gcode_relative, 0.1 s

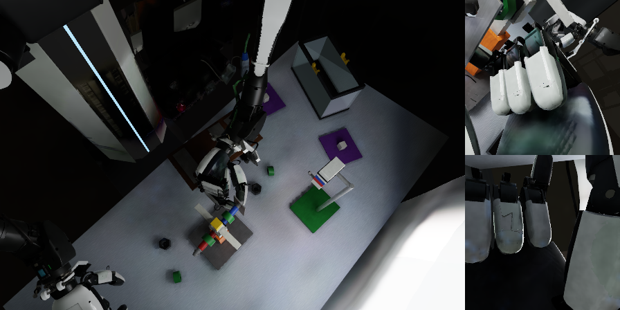R 411 -292 74, 35 69 -63, -89 45 0, 42, tips 39 101 69, 40 35 75, 23 74 8, 39 72 -5, 53 72 -17. L 438 55 127, 80 -18 -57, -19 -98 4, 1, tips 32 -87 67, 31 -58 69, 19 -74 9, 32 -73 -5, 47 -73 -20. Camera 541 -50 857, -27 23 -93, 65 76 0

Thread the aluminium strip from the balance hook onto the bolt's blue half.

T1 G91 G1 X0.0 Y0.0 Z0.0 A0.0 B0.0 C0.0 S47.8
T2 G91 G1 X0.6 Y-1.2 Z-0.4 A-0.1 B0.1 C0.1 S0.0
